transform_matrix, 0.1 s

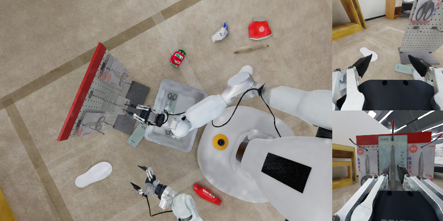R 652 9 457, 94 2 35, 3 -100 -1, 20. L 505 324 309, 90 0 -43, 0 -100 0, 95. Camera 465 -18 1184, 1 -4 -100, -93 -37 0
right matrix: -0.346 0.031 0.938 0.652 -0.024 -0.999 0.024 0.009 0.938 -0.014 0.347 0.457; gripper: 0.020
left matrix: 0.426 0.000 0.905 0.505 -0.003 -1.000 0.001 0.324 0.905 -0.004 -0.426 0.309; gripper: 0.095

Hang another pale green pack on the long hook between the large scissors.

right matrix: -0.340 0.031 0.940 0.652 -0.023 -0.999 0.025 0.009 0.940 -0.014 0.341 0.456; gripper: 0.032
left matrix: 0.425 0.000 0.905 0.505 -0.003 -1.000 0.001 0.323 0.905 -0.003 -0.425 0.309
